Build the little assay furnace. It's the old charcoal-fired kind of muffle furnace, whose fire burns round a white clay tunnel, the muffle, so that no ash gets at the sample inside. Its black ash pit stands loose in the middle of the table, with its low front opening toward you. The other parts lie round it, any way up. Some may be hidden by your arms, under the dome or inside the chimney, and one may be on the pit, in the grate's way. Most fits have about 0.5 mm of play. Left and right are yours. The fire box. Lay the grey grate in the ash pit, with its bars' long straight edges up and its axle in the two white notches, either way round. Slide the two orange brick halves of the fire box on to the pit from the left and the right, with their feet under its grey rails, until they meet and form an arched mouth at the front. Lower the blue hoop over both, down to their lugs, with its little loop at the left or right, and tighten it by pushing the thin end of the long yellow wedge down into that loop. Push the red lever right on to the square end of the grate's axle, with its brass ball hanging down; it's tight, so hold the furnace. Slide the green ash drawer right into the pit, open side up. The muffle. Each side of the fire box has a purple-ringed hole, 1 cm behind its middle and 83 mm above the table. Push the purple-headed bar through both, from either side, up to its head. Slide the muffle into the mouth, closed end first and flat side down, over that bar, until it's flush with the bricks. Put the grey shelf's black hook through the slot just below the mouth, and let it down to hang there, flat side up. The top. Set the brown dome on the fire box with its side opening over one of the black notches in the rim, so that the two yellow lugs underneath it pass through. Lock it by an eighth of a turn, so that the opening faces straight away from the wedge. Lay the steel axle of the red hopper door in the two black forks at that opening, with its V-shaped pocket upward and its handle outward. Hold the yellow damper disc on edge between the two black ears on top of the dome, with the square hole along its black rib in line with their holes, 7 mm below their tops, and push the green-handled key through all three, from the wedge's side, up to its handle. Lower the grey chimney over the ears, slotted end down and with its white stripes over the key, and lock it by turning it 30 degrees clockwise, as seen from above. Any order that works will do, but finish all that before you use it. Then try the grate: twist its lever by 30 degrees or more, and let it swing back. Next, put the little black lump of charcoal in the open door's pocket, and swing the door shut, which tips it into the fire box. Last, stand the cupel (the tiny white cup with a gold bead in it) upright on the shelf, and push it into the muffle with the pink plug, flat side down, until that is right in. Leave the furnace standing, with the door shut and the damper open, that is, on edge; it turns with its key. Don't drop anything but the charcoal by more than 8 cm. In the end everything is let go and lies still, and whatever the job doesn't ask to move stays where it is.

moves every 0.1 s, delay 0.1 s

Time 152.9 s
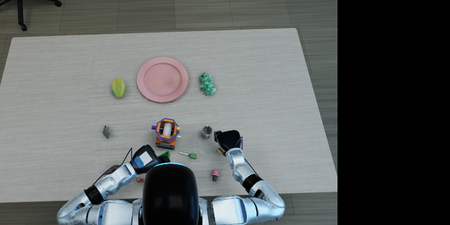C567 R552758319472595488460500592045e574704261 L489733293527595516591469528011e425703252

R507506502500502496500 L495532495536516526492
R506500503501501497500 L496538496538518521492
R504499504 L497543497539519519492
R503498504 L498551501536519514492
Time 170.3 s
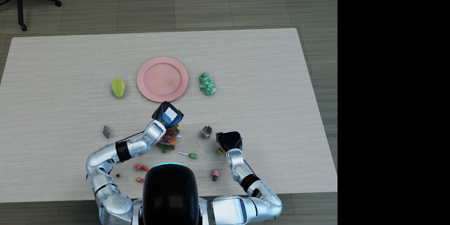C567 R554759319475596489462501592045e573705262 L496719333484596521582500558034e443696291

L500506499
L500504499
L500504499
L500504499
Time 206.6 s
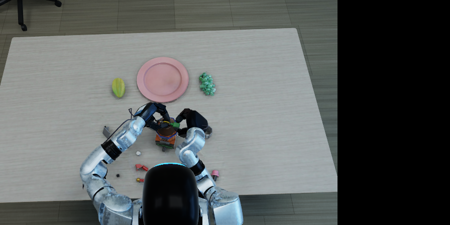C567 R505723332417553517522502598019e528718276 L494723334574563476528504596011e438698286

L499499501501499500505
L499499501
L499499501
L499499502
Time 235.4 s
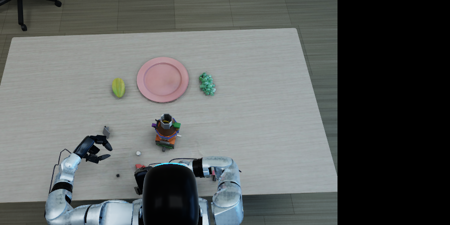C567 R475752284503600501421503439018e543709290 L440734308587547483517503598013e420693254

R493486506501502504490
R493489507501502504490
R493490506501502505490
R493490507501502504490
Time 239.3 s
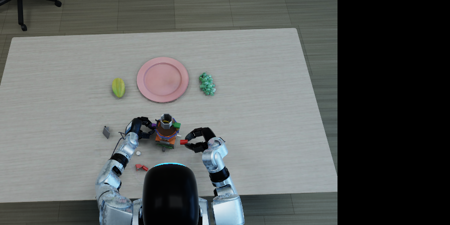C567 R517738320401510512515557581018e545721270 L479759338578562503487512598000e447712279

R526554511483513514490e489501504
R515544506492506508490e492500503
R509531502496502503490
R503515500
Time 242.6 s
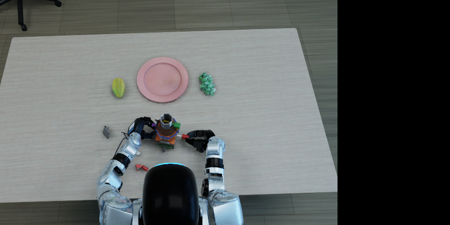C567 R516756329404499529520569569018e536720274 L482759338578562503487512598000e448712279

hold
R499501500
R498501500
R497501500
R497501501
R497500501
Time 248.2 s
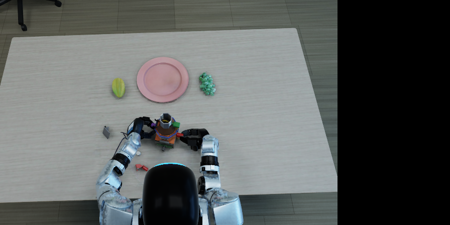C567 R511756331405498530520570569018e532719276 L481758339577563504485511598000e447712279

R486494499501496504490
R486494499501496504490
R486494499501496504490
R485494499501496505490
R483493499502496506490
R483493499502496506490
R484493499502496505490
R484493499501496505490
R484493499501496505490
R484493499501496505490
R484493499501496505490
R484493499501496505490
R484493499501496506490
R484493499501496505490
R484493499501496505490
R484493499501496505490
R484493499501496505490
R484493499501496505490
R486494499501497505490
R489495500501497504490
R491496500501498503490
R494497500501498502490
R496498500500499501490
R499499500
R498499500500500500519
R498499500500500500519
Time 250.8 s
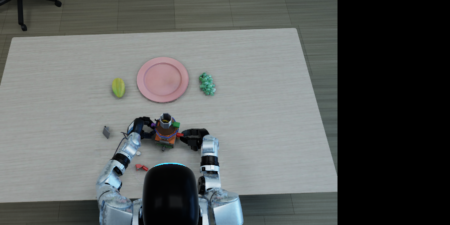C567 R511756331404498530520570569018e532719276 L481758338577563504486511598000e447712279

R497499500500499500516
R499499500500499500510 L497500502
R498499500501499501508 L496500503
R498499500501499500507 L496500503
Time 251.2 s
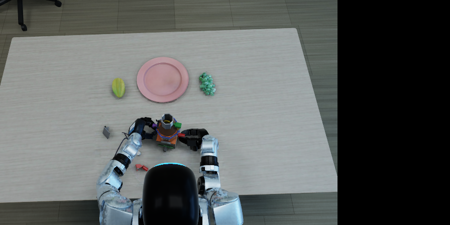C567 R510756331405497530519570569024e532719276 L482759338578562503487512598000e448712279

R499499500501499500506 L497500502
R499500500500499500506 L497500502
R509499497500499500506 L490500503
R519499494500500500506 L483500505
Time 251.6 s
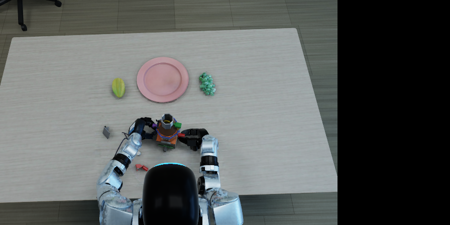C567 R510756331404497529518570569025e533720276 L482759338579562502488512598000e447712279

R522498493500500500506 L481500505
R522498494500501499505 L480500506
R513498497500501500505 L486500504
R507500499500501500505 L490500503
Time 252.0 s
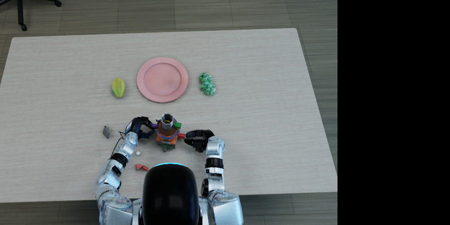C567 R516755329404496528518569570026e536720274 L479759339579561502488512599000e447712279

R504501500499501500505 L492500503
R504501500499501499505 L493500503
R504501500500502499505 L493500503
R503501500500502499505 L493500502
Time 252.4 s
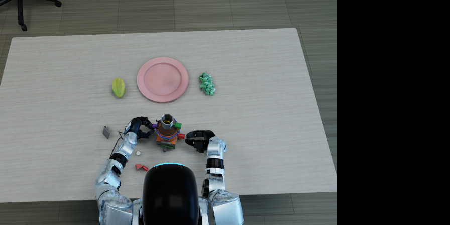C567 R516755328404496528517570570026e536720274 L478759339579562502488512599000e446712279

R503500500500501499505 L495500502
R502501499499501500505 L497500501
R502501499499501500505 L497500501
R501501500500500500505
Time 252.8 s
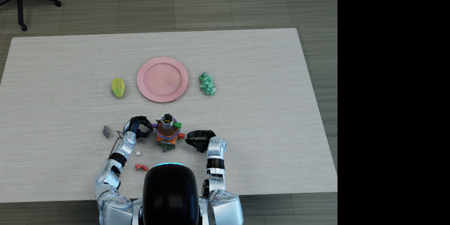C567 R517755328404497529518570569026e537720274 L477759339578562503487512598000e446711279

R501500500500500500505
R500500500500500500505
R500500500500500500505
R500500500500500500505
R505478498497498503507 L486491498503507509519
R511457495494497505507 L471482496506514518519
R518442487487490513507 L467482493509523528517
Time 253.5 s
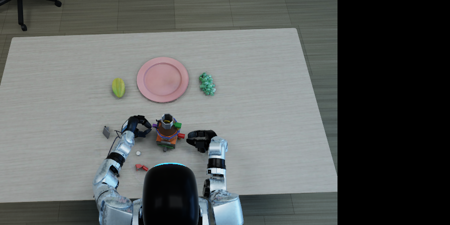C567 R520749328404495528515572567027e541719275 L470755340572569502491507599006e442709279

R519440480483485522506 L475488489509527532512
R517449473485479529506 L479493490509528535509
R509456468490475535505 L479494491510528536507
R506465468499473533505 L480497492509527536506
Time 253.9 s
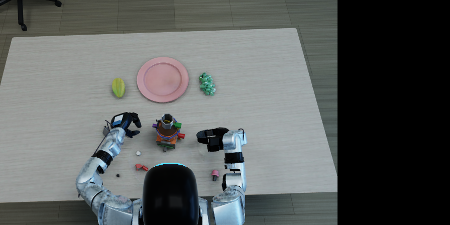C567 R526731320405471508480582554027e554714278 L462751337539592493522499598013e434701279

R506470469506473529505 L478499493508526537505
R504477475509479521505 L478500494507525538505
R504482482510485514505e513495493 L477500494507524539505
R503489491507493507505e513493496 L477501495508524540505
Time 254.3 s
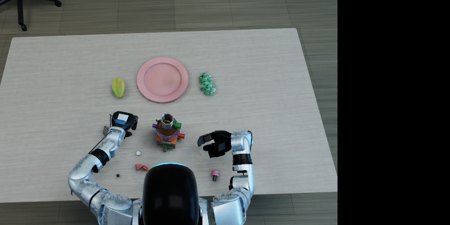C567 R527723310417447481445569548027e559713276 L456750335495600495550507586013e431696280

R502493497504497504505 L476502496508523540505
R500497500501500503505 L475504497508522541500
R502498501501501501505 L473504497508521541500
R503499502501502501505 L470507499508520540500e501505498
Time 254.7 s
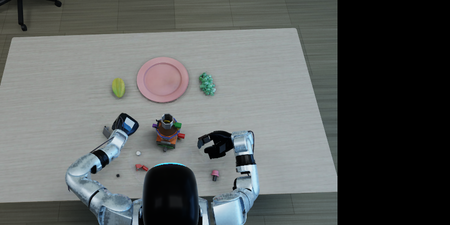C567 R527722309420445476441565548027e562711275 L448751333451587511565528571013e430694281

R503499502500502500505e508494500 L468510502508519538500e503509497
R502498502500502501505e508493500 L470512505507513529500
R501498501500500501505 L474513506504509520500
R498499501500500501505 L483509503502504510500
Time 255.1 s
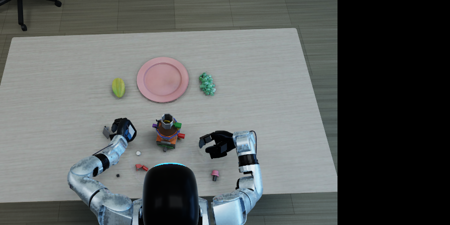C567 R528721309420445477441565549027e564710275 L440755333428564527564545562014e431695281

R501500501501500500505 L489504502501501505500
R501500501500500499505 L494502499
R500500501500500500505 L495502499
R500500500500500500505 L496502499
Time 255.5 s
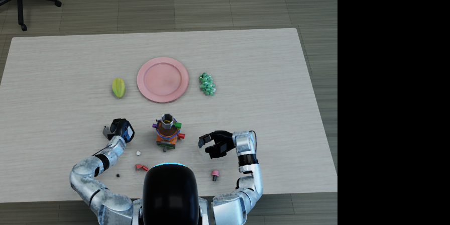C567 R528721310420445477442565549027e564710275 L438756334427562529564546562014e432696281

R500500500500500500505 L496501499
R500500500500500500505 L497501499
R500500500500500500505
R500500500500500500505
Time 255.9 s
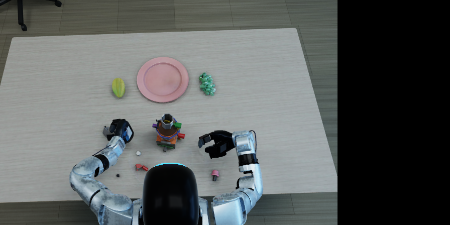C567 R528721310420445477442565549027e564710275 L437756334426561529563547561014e432697281

R500500500500500500505
R500500500500500500505
R500500500500500500505 L493505503
R500500500500500500505 L485510506
R500500500500500500505 L483512506
R500500500500500500505 L484511505
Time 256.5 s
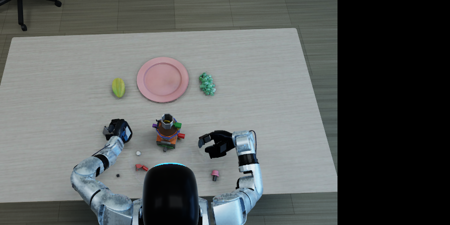C567 R528721310420445477442565549027e564710275 L434759335426561530563547561014e433698281

R500500500500500500505 L490506503500499500485
R500500500500500500505 L495503501500499500485
R500500500500500500505 L498501500500499500491
R500500500500500500505
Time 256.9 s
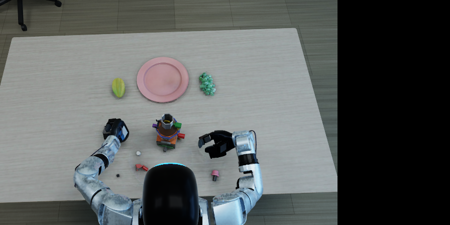C567 R528721310420445477442565549027e564710275 L432760336426560530563548561003e434699281

R500500500500500500505
R500500500500500500505
R500500500500500500505
R500500500500500500505
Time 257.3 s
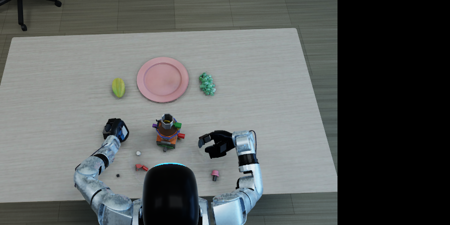C567 R528721310420445477442565549027e564710275 L432760336426560529563547562003e434699281

R500500500500500500505
R500500500500500500505
R500500500500500500505 L500493499
R500500500500500500505 L500484499
R500500500500500500505 L501471500
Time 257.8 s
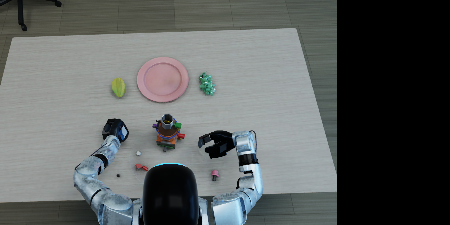C567 R528721310420445477442565549027e564710275 L431758335425561528562548562003e432697281

R500500500500500500505 L502461502
R500500500500500500505 L503467502
R500500500500500500505 L505476502
R500500500500500500505 L505487503
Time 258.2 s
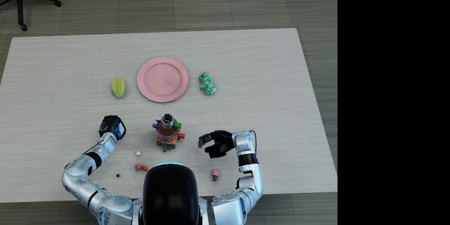C567 R528721310420445477442565549027e564710275 L431749335425561527562549561003e428691280

R500500500500500500505 L502491504
R500500500500500500505 L501494504
R500500500500500500505 L500494505
R500500500500500500505 L500493505
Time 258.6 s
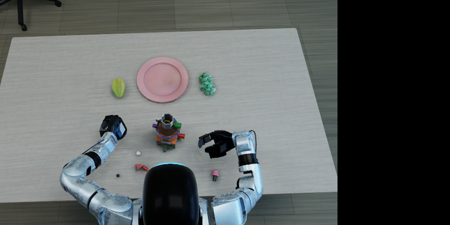C567 R528721310420445477442565549027e564710275 L432748335426561527563549561003e427690280

R500500500500500500505 L500494504
R500500500500500500505 L500495504
R500500500500500500505 L500496503
R500500500500500500505 L499497502
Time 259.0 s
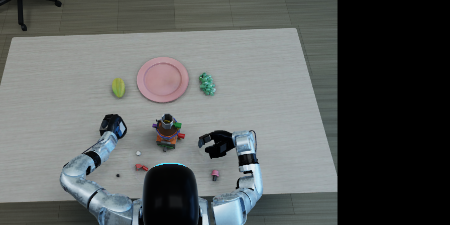C567 R528721310420445477442565549027e564710275 L432747336426561528563548561003e427689280

R500500500500500500505
R500500500500500500505
R500500500500500500505
R500500500500500500505
R486500501501501500505 L508485495493498490500
R472499502503502501505 L515470490486495481500
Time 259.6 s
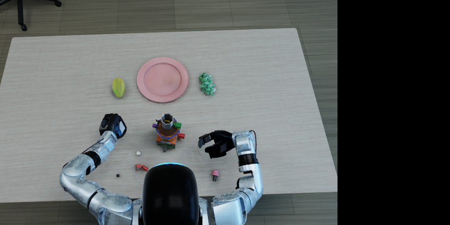C567 R525722310420445477442564550027e562711275 L432743336428564526564546562003e426686279

R457497500501501501505 L525468483478493470500
R452495498499500500505 L534477479474493464500
R461495496498499499505 L536484478472494461500
R472497495499499498505 L535484479473494461500
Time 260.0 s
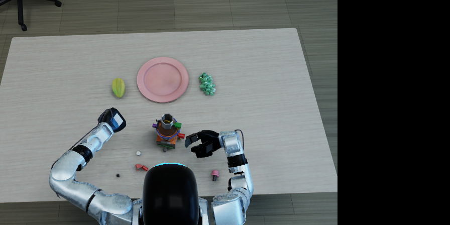C567 R512720309421443477441563550027e557714276 L440734331452588503573538557003e424679278

R486500497500500498505 L534485480474493460500
R492500498500500499505 L534484481475493459500
R497500499500500499505 L535484482477493458500
R498500499500499500505 L536483483478493457500
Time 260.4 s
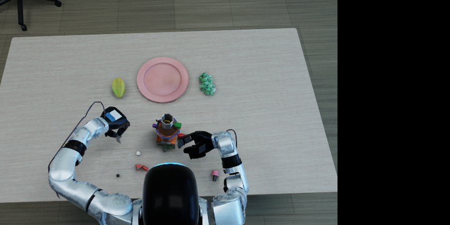C567 R509720309420445478442564550028e554715276 L450730324495596472581520555003e424679278

R498500499500499500505 L535484482480492456500
R498500499500499500505 L536483483482491455500
R499500500500499500505 L536482484485490455500
R499500500500500500505 L538481485487489455500
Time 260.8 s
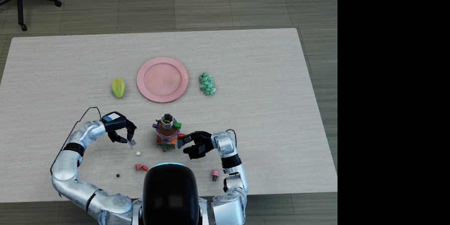C567 R509720309420445478442564550028e554715277 L461726317543577453578494562003e425684277

R499500500500500500505 L538481485490487455500
R500500500500500500505 L540481484492486455500e499527483
R500500500500500500505 L542481484495484455500e501530481
R500500500500500500505 L543479485497482456500
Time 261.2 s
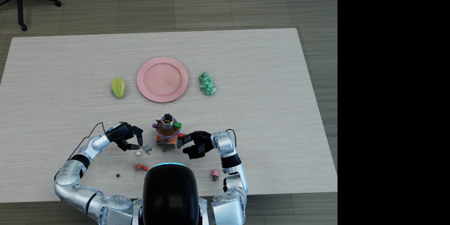C567 R508720309420445477442564549028e554715277 L474723310581540456557468576003e425693273

R500500500500500500505 L545478485500481459500
R500500500500500500505 L546482482501481463500
R500500500500500500505 L539487484502486475500
R500500500500500500505 L529490488502491485500
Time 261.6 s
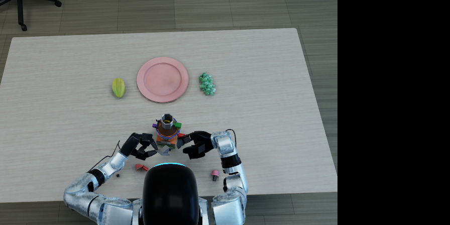C567 R508720309420445477442564549028e554715277 L489718306597501477520450584003e428703268

R500500500500500500505 L515495494501496494500
R500500500500500500505 L508498495499499497500
R500500500500500500505 L503499497
R500500500500500500505 L502499496498501498500
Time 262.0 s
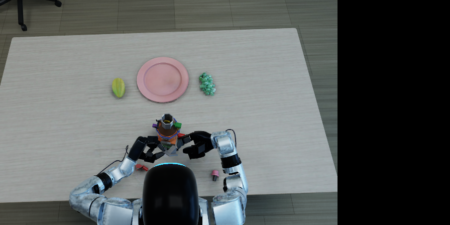C567 R508720309420445477442564549028e554715277 L492717305598499481516448584003e430706267

R500500500500500500505 L502499496
R500500500500500500505 L501499496
R500500500500500500505 L501499497
R500500500500500500505 L501500498
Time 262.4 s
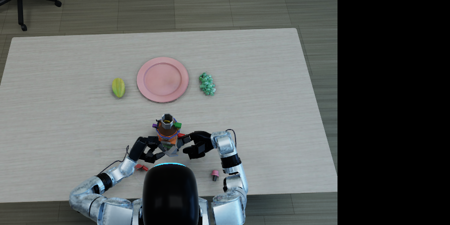C567 R508720309420445477442564549028e554715277 L493717305598498481516449584003e430706267

R500500500500500500505
R500500500500500500505
R500500500500500500505
R500500500500500500505
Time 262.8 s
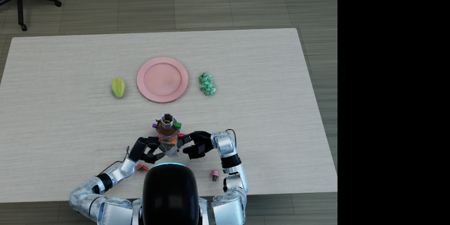C567 R508720309420445477442564549028e553716277 L493717305598497480516449585003e430706266

R500500500500500500505
R495496498501501501505
R489492496502502502505
R486489495502502502505
R487490496501502500505
R490492497500501500505
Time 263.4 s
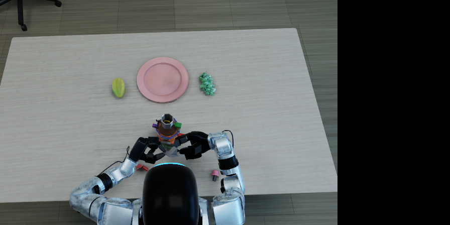C567 R504717307421444477441562552028e551717276 L493717305598497480515449585003e430706266

R491493497500501500505
R494495499500500500470
R497497500500500500470
R499499500500500499480
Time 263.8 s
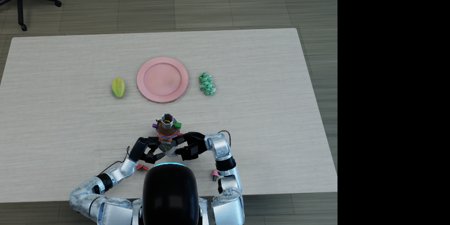C567 R502715306421443478441562552019e550717276 L493716305598497480515449585003e430706266

R500500500500500500484
R500500500500500500484
R500500500500500500484
hold
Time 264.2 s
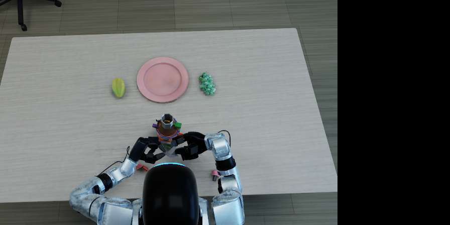C567 R502715306420444478442563552019e549717277 L493716305598497480515449585003e430706266

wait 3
L500500500500500500518
L500500500500500500518
L500500500500500500513
L500500500500500500510
L500500500500500500507
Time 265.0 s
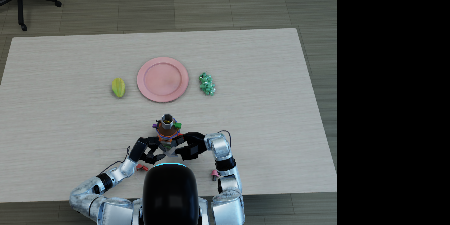C567 R502715306420444478442563552019e549717277 L493716305598497480515449585011e430706266

L500500500500500500506
L500500500500500500506
L500500500500500500505
L492501501500500500505
L485501503500500500505
L481500504500499499505
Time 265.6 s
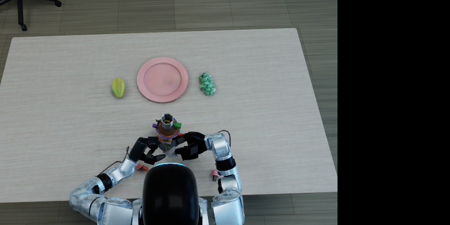C567 R502715306420444478442563552019e549717277 L491717304598497480516449585012e430706266

L483499505500499499505
L489499503
L494498503
L498498502
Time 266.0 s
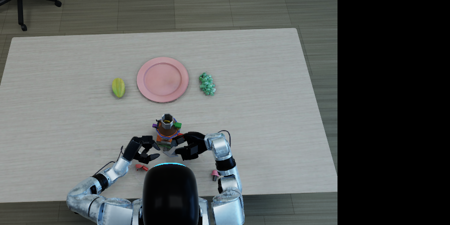C567 R502715306420444478442563552019e549717277 L487717305598497480516450585013e429705266

L498499501
L498499501
L498499501
L499499501
hold
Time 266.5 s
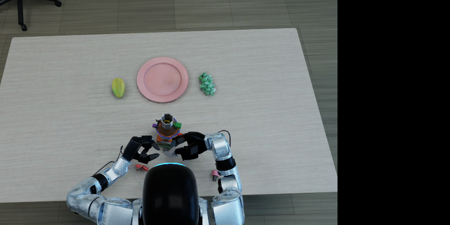C567 R502715306420444478442563552019e550717277 L487717305598497480516449585013e428704266

hold
R502479501506504502490 L490493502499493505540
R504459502512508504490 L481487503498486510540
R508458503523514508490 L491481500496481515538
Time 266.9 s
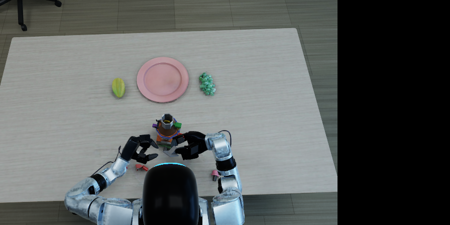C567 R503711308418447480446559560019e550717275 L482715306599502489511452587032e426701265

R510464498528515513490 L510478497496480515526
R510481500534520514490e510512462 L521484497498486511518
R512491504536522513490e510511455 L522493498499492507513
R510497503538521513490 L514499500500496504509
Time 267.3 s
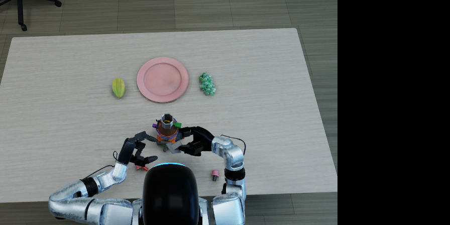C567 R507705308421443478456529585019e552719267 L486710306599515507500456590050e421693262

R506500503539521513490 L507500499501499502507
R504508502539521511490 L502501498501500502506
R502513501538521510490 L502500498501501501506
R496517497534519508490 L501500498501501501506
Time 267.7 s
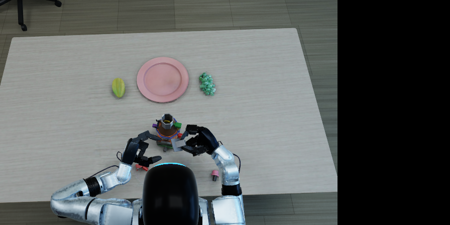C567 R509706310424441474480483596019e547723253 L488710306598516509499457590053e421694263

R490520494531517507490 L501500498501501501505
R485516491521510504490 L501500499501501501505
R483512490513505502490 L501500499500500500505
R488505492506501500490 L501500500500500500505
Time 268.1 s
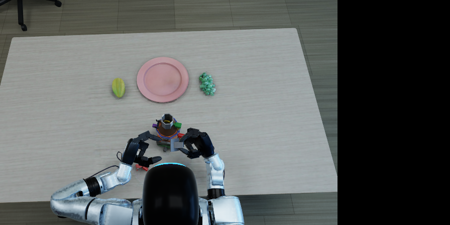C567 R506712309423444470498456590019e538724249 L488710306598517508500456590053e421694263

R492502494 L500500500500500500505
R496501496 L500500500500500500505
R496500496 L500500500500500500505
R496500497 L500500500500500500505
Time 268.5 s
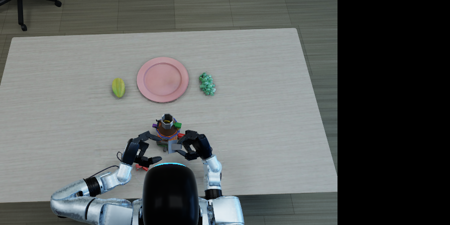C567 R506712308423444470498454589019e537724249 L488710306598517508500456590053e421694263

R496500497
R497500497
R498500498
hold
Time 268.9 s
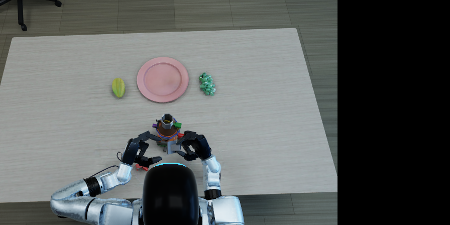C567 R505712307423444469498455589019e536724249 L488710306598517508500456590053e422694263

hold
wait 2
L507501501
L515502502
L518502502
